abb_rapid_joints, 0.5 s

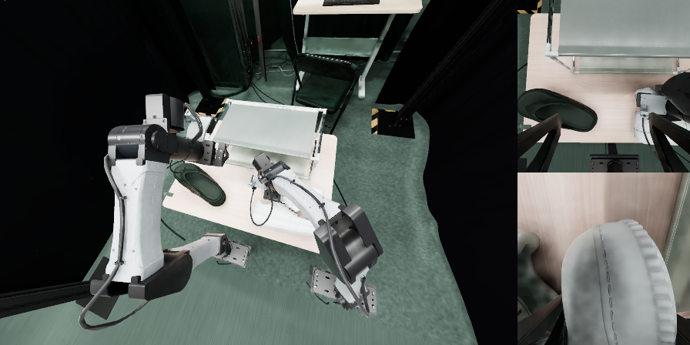R joints 49 117 90 -53 4 -42, 289 84 58, 16 8 -98, 99 1 16, 66. L joints 14 77 99 -84 6 11, 274 276 316, 49 0 -87, 2 -100 1, 97. Camera 59 3 717, 40 23 -89, 27 -95 -13
T_ROB_R: MoveAbsJ [49.1,116.9,89.6,-52.9,4.1,-42.2], vmax, fine, tool0;
T_ROB_R: g_MoveTo 66.0;
T_ROB_L: MoveAbsJ [13.5,76.7,99.4,-84.0,6.3,10.5], vmax, fine, tool0;
T_ROB_L: g_MoveTo 97.3;

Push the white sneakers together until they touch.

T_ROB_R: MoveAbsJ [50.9,114.0,87.1,-52.0,2.6,-39.8], vmax, fine, tool0;
T_ROB_R: g_MoveTo 25.8;
T_ROB_L: g_MoveTo 98.2;
